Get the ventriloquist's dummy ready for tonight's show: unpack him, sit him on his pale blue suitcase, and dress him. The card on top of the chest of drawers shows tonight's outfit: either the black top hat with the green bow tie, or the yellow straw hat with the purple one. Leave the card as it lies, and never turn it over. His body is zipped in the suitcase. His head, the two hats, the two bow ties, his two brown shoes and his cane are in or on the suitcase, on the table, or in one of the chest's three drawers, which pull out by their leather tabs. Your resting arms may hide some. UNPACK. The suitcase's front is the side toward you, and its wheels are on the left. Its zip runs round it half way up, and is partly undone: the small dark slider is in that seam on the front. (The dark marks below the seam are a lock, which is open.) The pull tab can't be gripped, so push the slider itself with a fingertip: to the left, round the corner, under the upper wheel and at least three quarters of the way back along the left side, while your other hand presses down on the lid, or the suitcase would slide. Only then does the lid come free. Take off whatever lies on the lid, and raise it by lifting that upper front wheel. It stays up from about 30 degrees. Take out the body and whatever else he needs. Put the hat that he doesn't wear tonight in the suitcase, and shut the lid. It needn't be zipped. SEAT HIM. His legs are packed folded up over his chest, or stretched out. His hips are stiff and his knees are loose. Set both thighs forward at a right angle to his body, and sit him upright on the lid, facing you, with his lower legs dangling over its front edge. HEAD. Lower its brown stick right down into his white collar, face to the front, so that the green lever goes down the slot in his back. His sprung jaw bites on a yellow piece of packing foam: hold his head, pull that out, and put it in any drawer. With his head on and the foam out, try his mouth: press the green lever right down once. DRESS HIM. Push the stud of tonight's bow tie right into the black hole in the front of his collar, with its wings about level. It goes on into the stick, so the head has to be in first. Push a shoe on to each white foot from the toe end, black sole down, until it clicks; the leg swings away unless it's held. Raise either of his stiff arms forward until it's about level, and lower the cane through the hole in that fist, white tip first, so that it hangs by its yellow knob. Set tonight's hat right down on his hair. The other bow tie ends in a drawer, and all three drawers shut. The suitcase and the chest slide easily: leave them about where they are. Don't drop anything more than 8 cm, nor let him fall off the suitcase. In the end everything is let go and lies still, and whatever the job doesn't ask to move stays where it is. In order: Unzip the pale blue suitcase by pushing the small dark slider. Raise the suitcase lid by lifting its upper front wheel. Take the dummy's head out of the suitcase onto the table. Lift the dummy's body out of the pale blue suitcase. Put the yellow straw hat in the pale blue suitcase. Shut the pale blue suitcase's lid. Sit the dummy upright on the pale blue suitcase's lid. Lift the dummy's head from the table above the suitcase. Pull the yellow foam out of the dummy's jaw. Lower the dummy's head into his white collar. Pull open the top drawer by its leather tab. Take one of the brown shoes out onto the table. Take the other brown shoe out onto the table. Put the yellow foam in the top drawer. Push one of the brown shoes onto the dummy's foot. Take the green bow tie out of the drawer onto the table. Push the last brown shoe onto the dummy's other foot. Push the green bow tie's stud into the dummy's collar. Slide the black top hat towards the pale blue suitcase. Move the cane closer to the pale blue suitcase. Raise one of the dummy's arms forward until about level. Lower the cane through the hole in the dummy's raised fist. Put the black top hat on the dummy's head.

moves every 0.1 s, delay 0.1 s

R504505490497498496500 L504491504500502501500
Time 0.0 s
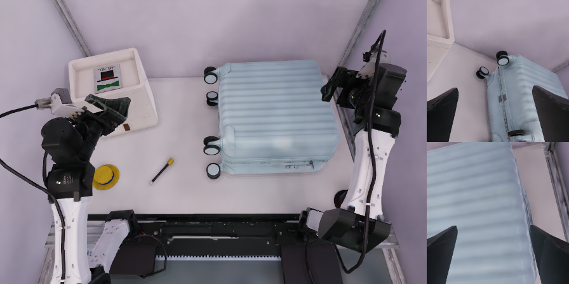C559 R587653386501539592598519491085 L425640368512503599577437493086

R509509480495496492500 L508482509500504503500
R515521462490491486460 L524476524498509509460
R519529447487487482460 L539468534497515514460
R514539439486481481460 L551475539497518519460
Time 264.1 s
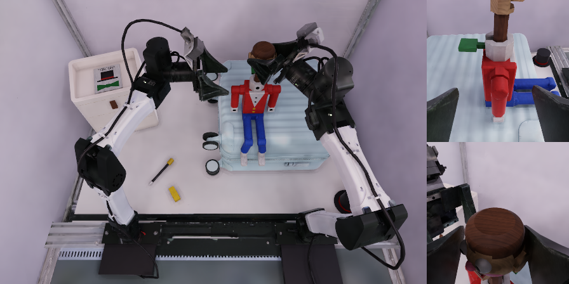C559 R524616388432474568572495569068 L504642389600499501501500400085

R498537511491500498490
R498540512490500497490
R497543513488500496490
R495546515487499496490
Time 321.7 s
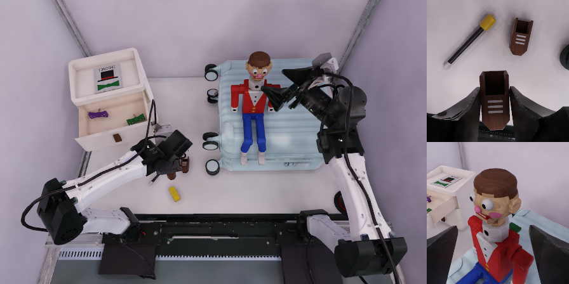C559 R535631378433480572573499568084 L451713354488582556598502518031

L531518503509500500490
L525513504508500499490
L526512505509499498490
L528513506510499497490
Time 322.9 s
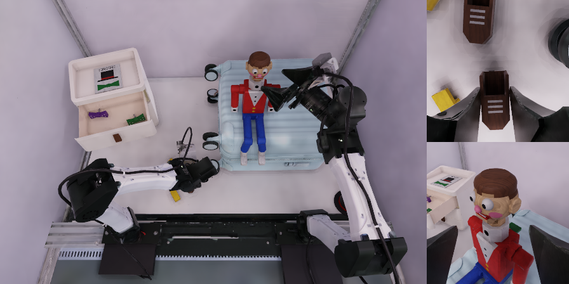C559 R535631378433480572573499568084 L466735349489579560599505512031

L507502509507498498490
L507501509507498498490
L507500509507498498490
L507500508507498498490
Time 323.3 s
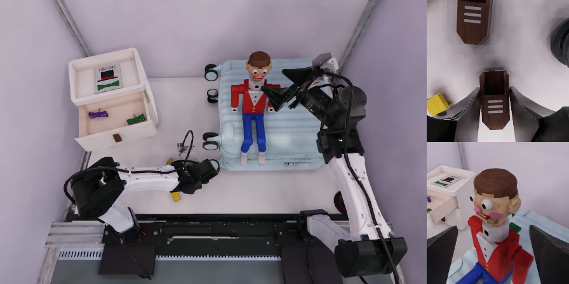C559 R535631378433480572573499568084 L466739350490579560599504512031

L506500508507498498490
L505500507506498498490
L505499506505498498490
L505499505504498498527
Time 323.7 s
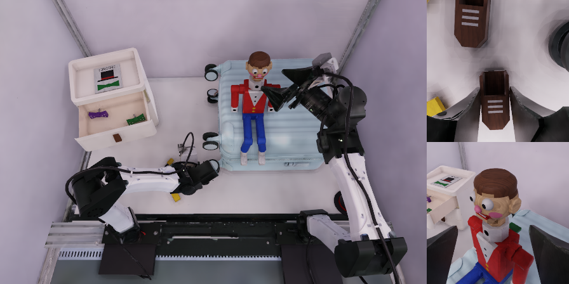C559 R535631378433480572573499568084 L467739351490577563599503512031

L504499504503498499527
L504499504503498499525
L505496505503498498500
L506494505503498498500
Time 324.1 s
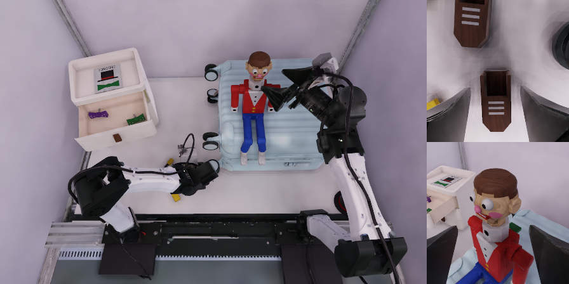C559 R535631378433480572573499568084 L467740351489577562599503513057

L505494505503499498500
L504494504503499499500
L504494504
L504494504
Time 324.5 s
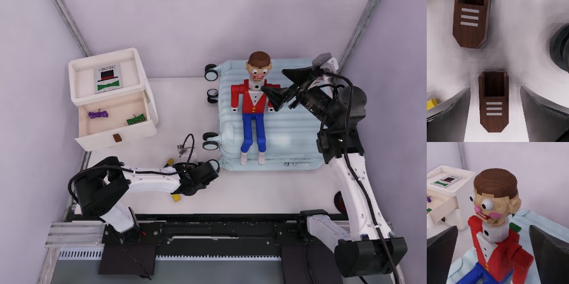C559 R535631378433480572573499568084 L467740351490577564599502514057

L503495504
L503496503
L502497501
hold
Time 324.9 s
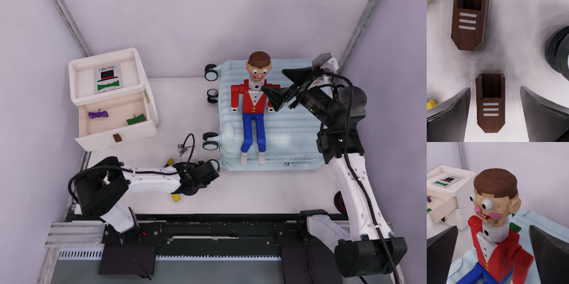C559 R535631378433480572573499568084 L468739352490576565599501514057

hold
hold
hold
L498501499
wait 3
L500495496
L500489493
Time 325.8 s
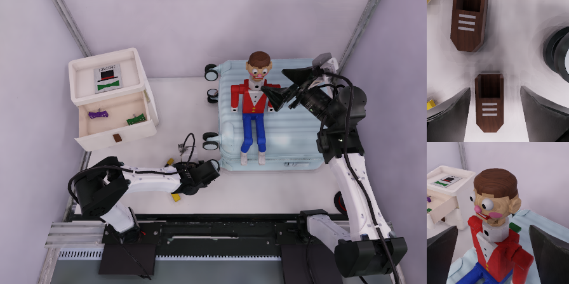C559 R535631378433480572573499568084 L468739352490576565599501514057

L501474487
L502460483500499498500
L492451476497494495500
L480450469493489494500
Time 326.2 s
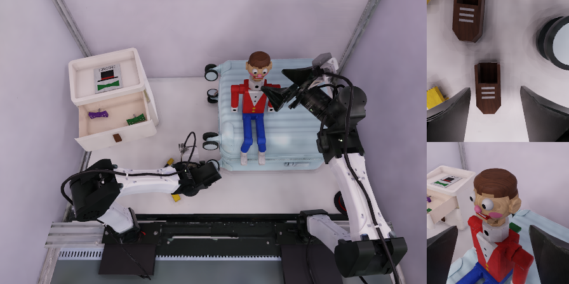C559 R535631378433480572573499568084 L470732348492576564599500513057

L463471461488480496494
L454491454483474497494
L453521459481472500500
L455540468482472502500
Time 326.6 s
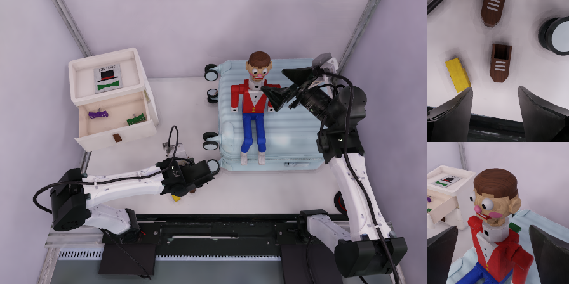C559 R535631378433480572573499568084 L462720340486581557595494532051

L466538477486480503500
L475529483490486503500
L488516488493493501500
L491512490494496501500
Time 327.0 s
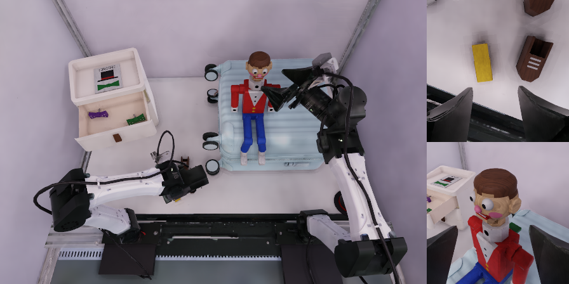C559 R535631378433480572573499568084 L456727336478584549589496546051

L490512490494497502500
L490512490494497502500
L490510492495498503500
L493507494496499502500
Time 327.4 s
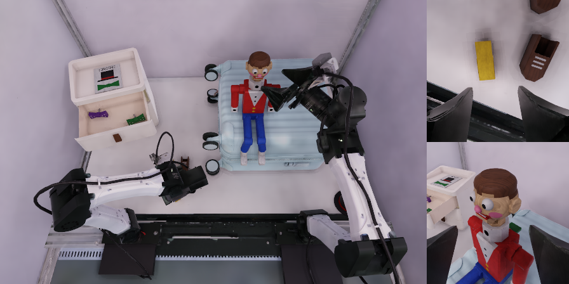C559 R535631378433480572573499568084 L455729335477586546588498548051

L496503497
L498501499
hold
hold
